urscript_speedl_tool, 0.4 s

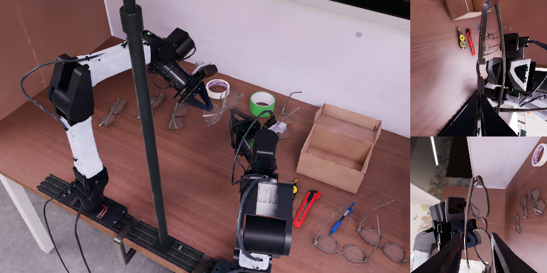R 76 755 805, -36 -7 93, 2 100 8, 34. L 7 748 838, 73 56 -40, 36 -81 -47, 3. Camera 1021, 0 72 70, 100 0 0

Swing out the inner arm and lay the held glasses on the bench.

speedl(in_tool([-0.005, -0.017, 0.031, -0.02, -0.03, 0.05]), a=5) # right
rq_move(163) # right
speedl(in_tool([0.000, 0.000, 0.000, 0.00, 0.00, 0.00]), a=5) # left
rq_move(255) # left
